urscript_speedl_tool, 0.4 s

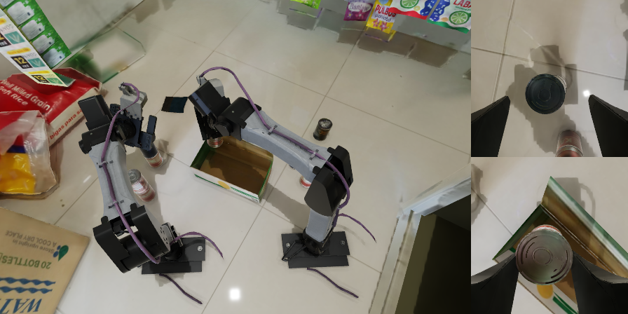R -75 681 474, -25 74 63, 94 5 32, 53. L -307 688 467, 15 66 74, 95 12 -30, 83. Camera 900, -1 88 48, 100 2 0

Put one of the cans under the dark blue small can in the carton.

speedl(in_tool([-0.022, -0.022, 0.035, 0.00, 0.01, 0.01]), a=5) # right
rq_move(140) # right
speedl(in_tool([-0.009, -0.011, 0.002, -0.01, -0.02, -0.01]), a=5) # left
rq_move(12) # left
